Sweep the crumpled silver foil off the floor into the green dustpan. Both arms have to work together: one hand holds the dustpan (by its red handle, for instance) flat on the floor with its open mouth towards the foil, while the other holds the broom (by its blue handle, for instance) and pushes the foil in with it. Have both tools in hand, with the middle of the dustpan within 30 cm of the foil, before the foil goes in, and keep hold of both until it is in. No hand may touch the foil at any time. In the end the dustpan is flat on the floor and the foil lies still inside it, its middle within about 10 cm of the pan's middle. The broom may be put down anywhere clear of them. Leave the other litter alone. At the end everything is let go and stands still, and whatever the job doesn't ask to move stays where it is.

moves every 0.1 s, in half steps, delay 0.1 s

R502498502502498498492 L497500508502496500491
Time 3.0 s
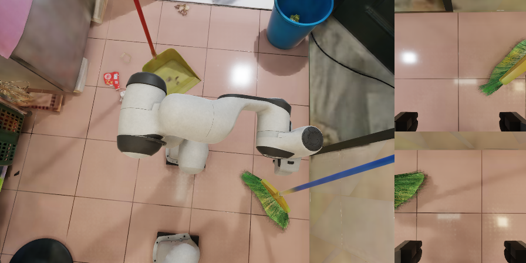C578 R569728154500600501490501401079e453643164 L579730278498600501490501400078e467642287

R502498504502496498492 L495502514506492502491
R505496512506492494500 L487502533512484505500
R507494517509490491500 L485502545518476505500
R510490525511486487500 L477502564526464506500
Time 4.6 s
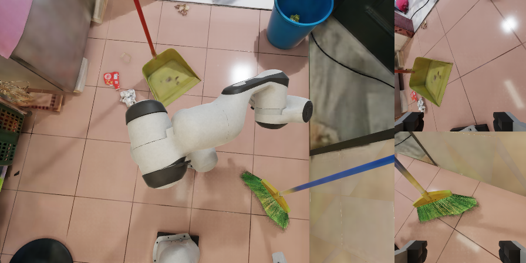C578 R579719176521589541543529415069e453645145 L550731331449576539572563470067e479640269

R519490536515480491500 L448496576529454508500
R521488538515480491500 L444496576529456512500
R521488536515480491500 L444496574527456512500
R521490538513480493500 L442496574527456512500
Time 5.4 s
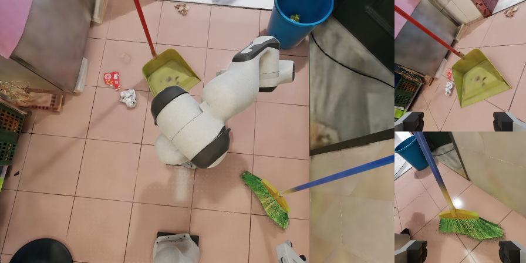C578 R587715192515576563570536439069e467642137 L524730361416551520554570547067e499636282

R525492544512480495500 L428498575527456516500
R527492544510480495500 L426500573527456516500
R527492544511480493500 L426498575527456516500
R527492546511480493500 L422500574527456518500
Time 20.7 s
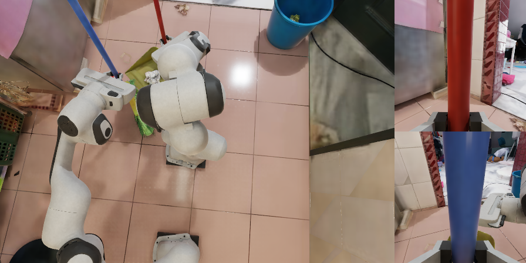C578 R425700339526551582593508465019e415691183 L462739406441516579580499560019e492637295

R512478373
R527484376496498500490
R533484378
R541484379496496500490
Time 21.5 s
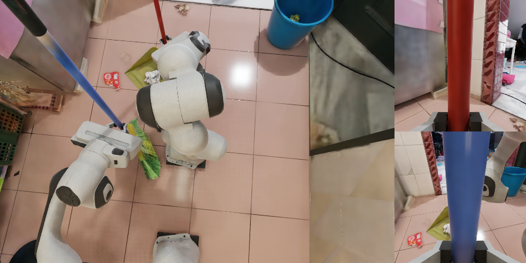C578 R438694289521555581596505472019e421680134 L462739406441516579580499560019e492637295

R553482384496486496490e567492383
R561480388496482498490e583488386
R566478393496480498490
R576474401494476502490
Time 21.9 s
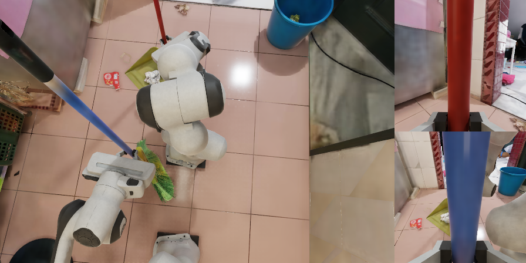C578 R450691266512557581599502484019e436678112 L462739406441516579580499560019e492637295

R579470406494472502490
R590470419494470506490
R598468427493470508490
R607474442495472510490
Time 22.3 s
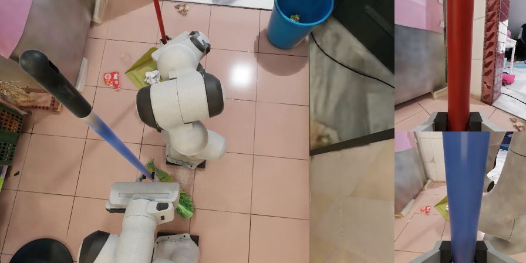C578 R469686249493562578600505505019e453680097 L462739406441516579580499560019e492637295

R612472450497474510490
R617482461501480512490
R619486467501484514490
R622496475505490512490e507466519
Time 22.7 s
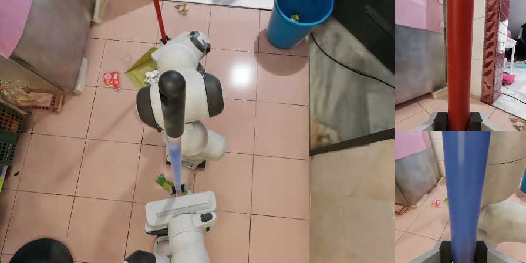C578 R493684240476560576597514520019e461678094 L462739406441516579580499560019e492637295

R622502479505496514490e508454527
R624504479507502515490
R620508479507504513490
R620512479507508511490
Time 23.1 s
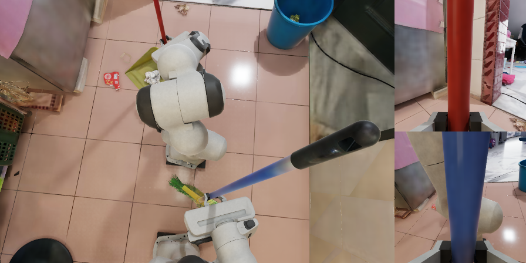C578 R518687236470554579595523520019e464669099 L462739406441516579580499560019e492637295

R620516477505510510490
R621516471503516510490
R619516467499518510490
R615514463496522506490e509456545
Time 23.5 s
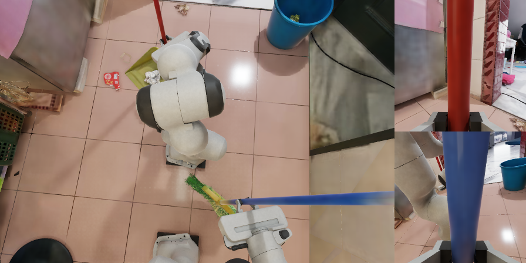C578 R543692231476551583595530510019e469660106 L462739406441516579580499560019e492637295

R615514459492526503490e506456549
R618516455488528501490
R614518454486528501490
R614526456486528503490
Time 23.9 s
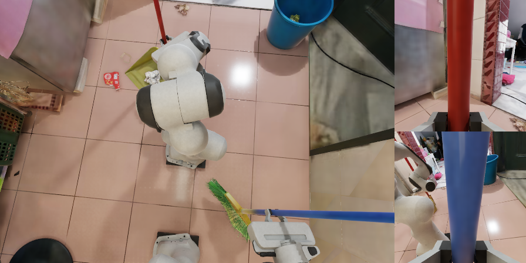C578 R568698222492557581594531488019e473651116 L462739406441516579580499560019e492637295

R611532458484528503490
R593540467486522503490
R576540476490516501490
R551536486496508502490
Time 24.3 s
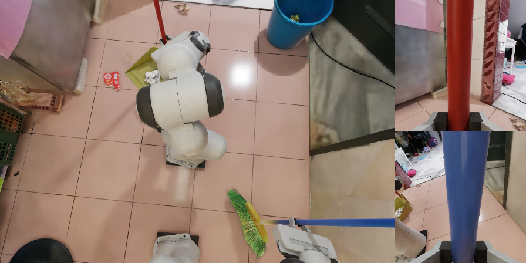C578 R587708214504566575590530469019e481644127 L462739406441516579580499560019e492637295

R541534491498506500490
R524520496
R516508497
R508496499
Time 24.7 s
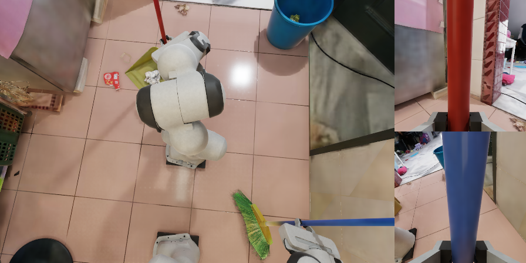C578 R593714213506567574590529466019e486641131 L462739406441516579580499560019e492637295

R504496498
R502494500
R502494500
R502494500
R502494500
R502494500
R502496500
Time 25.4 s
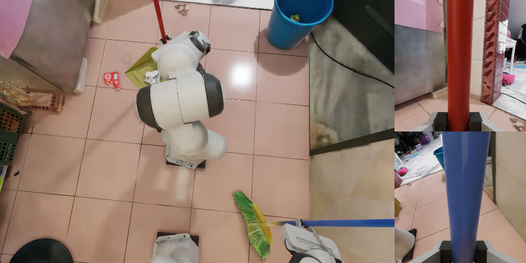C578 R593714213506567574590529467019e487641131 L462739406441516579580499560019e492637295

hold
hold
hold
hold
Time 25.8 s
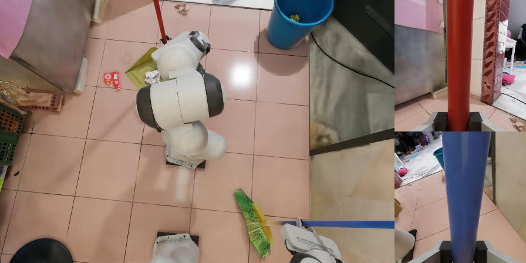C578 R593714213506567574590530467019e487641131 L462739406441516579580499560019e492637295

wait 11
R500500500500500500540 L500500500500500500540
R500500500500500500540 L500500500500500500540
R500500500500500500539 L500500500500500500538
R498504500500500500517 L500502498500500500516
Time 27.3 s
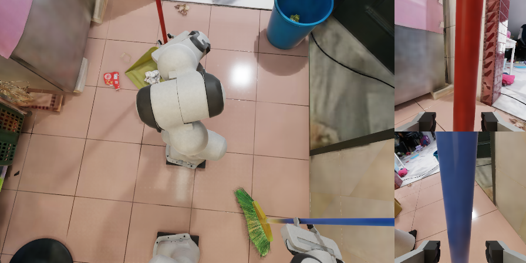C578 R593713213506567574589530467061e487641131 L462738406441515579580499560060e492637295

hold
hold
hold
R500500500
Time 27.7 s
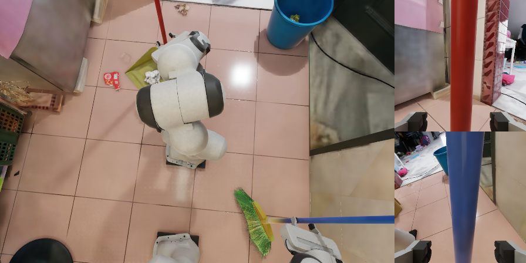C578 R593714213506567574589530467061e486642130 L462739406441515579580499560060e491637293

hold
R499488488 L509498489
R498478476 L520496475
R495462454 L536490453
R492452443 L543486441
R492454447 L540486443
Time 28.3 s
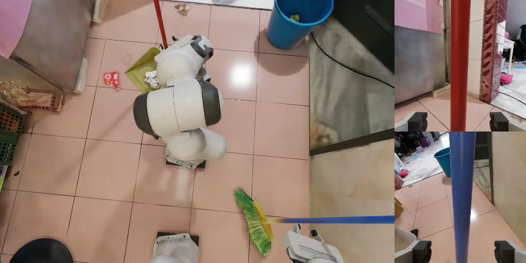C578 R593707205506566575590530467061e482643127 L468737398442515580581498559060e489637286

R493462457 L534490452
R498482480 L518494477
R500494494 L506498494
hold
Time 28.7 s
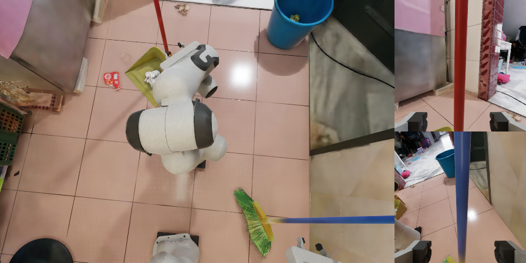C578 R592702200506566575590530467061e477645125 L472736392441515580580498559060e486637277

hold
hold
hold
hold
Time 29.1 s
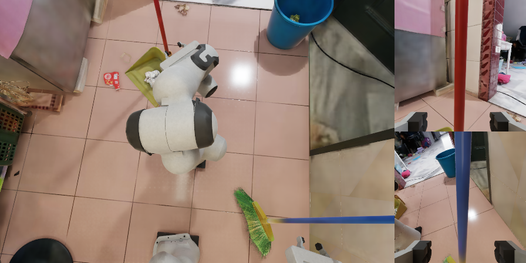C578 R592702200506566575589530467061e477645125 L472736392441515579580499560060e486637277

hold
hold
hold
hold
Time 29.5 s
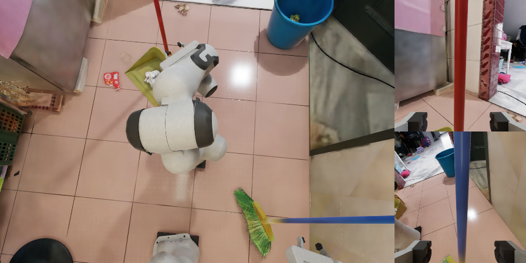C578 R592702200506567574589530467061e477645125 L472736392441515579580499560060e486637278

hold
hold
hold
hold
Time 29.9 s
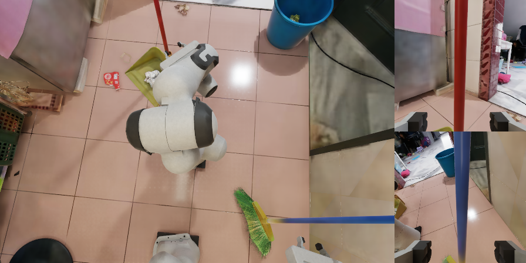C578 R592702200506567574589530467061e477645125 L472736392441515579580499560060e486637278

hold
hold
hold
hold
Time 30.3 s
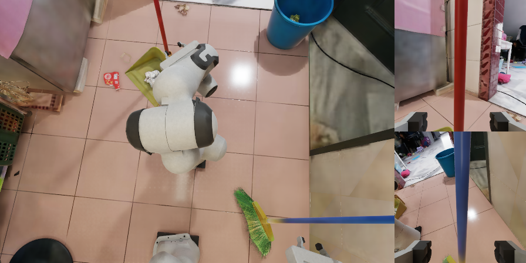C578 R592702200506567574589530467061e477645125 L472736392441515579580499560060e486637278

done
